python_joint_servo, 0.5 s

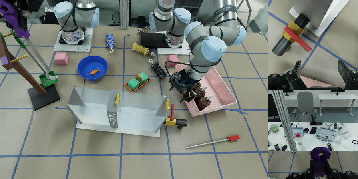R joints 88 -105 101 -144 -86 -3, 570 -242 563, 84 4 -55, 5 -100 1, 23. L joints -84 -99 -110 -57 83 -297, 539 265 159, 7 -11 -99, -83 -55 0, 74. Camera 874 6 796, -50 7 -87, 2 100 7
right.servo_j([1.531, -1.829, 1.760, -2.507, -1.500, -0.053])
right.gripper.move(0.023)
left.servo_j([-1.465, -1.725, -1.927, -0.989, 1.446, -5.192])
left.gripper.move(0.074)

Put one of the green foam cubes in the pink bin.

right.gripper.move(0.000)
left.servo_j([-1.752, -1.550, -2.300, -0.759, 1.471, -5.480])
